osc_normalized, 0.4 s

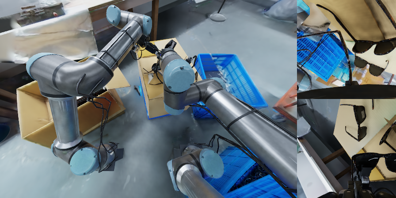R 506 -73 791, 91 3 -42, -38 49 -79, 6. L 570 -66 721, -60 -74 -30, 76 -41 -51, 5. Camera 69 -3 1108, 45 1 -89, 1 -100 0

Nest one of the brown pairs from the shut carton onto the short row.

[0.003, 0.001, -0.004, 0.000, 0.000, 0.000, 0.22, 0.000, 0.000, 0.000, 0.000, 0.000, 0.000, 1.00]
